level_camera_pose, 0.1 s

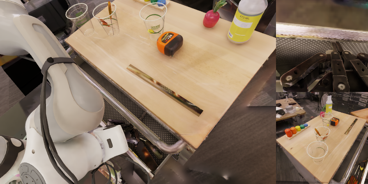R -125 540 160, 33 81 48, -82 -1 58, 2. Camera 451, -18 86 47, 98 20 0
R469635290533581548418499558002

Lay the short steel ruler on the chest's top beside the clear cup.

R467635292533581548419499558000
